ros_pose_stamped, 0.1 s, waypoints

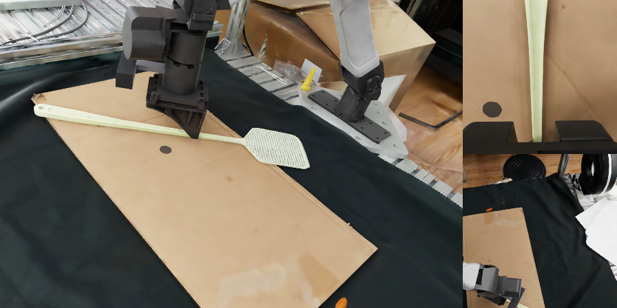R 372 -112 20, 0 0 -100, -63 -78 0, 8. Camera 797 283 445, -64 -46 -62, -70 67 23
pose: {position: {x: 0.3715, y: -0.1123, z: 0.0199}, orientation: {x: 0.943, y: -0.334, z: 0.002, w: 0.001}}
gripper: {position: 0.0083}

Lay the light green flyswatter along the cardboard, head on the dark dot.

pose: {position: {x: 0.3720, y: -0.1055, z: 0.0495}, orientation: {x: 0.958, y: -0.288, z: -0.001, w: 0.005}}
gripper: {position: 0.0000}
